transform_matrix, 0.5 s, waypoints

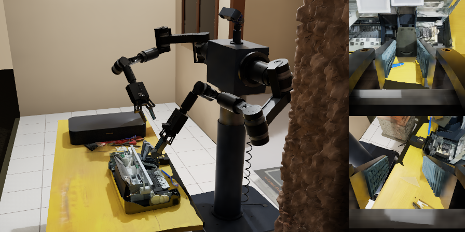R 434 -107 183, -22 60 -77, 94 34 0, 49. L 457 125 115, 56 -3 -83, -5 -100 0, 30. Camera 950 1675 873, -32 -88 -34, -94 35 0
right matrix: -0.254 0.942 -0.218 0.434 0.725 0.335 0.602 -0.107 0.640 -0.005 -0.768 0.183; gripper: 0.049
left matrix: 0.826 -0.051 0.562 0.457 -0.042 -0.999 -0.029 0.125 0.563 0.000 -0.827 0.115; gripper: 0.030

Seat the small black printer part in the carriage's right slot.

right matrix: -0.254 0.942 -0.218 0.434 0.724 0.335 0.603 -0.107 0.641 -0.005 -0.768 0.182; gripper: 0.050
left matrix: 0.776 -0.051 0.629 0.462 -0.042 -0.999 -0.029 0.125 0.629 -0.004 -0.777 0.109; gripper: 0.025
